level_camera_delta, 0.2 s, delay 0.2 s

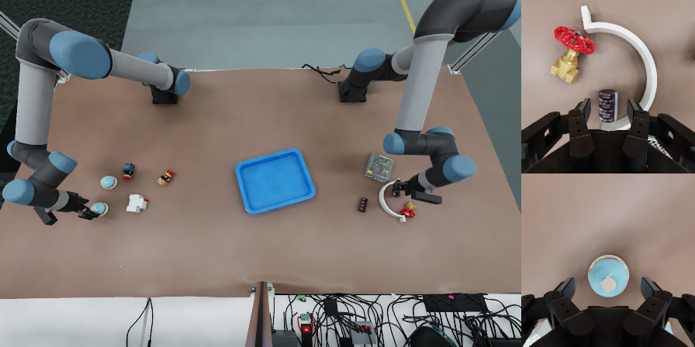R -767 884 161, 0 100 -1, -75 0 67, 85. L 613 882 232, 0 100 0, -97 0 24, 48. Camera 938, -2 94 34, 100 2 0

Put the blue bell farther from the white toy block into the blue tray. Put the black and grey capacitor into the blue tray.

R501516502500500500500 L501517501501500500501
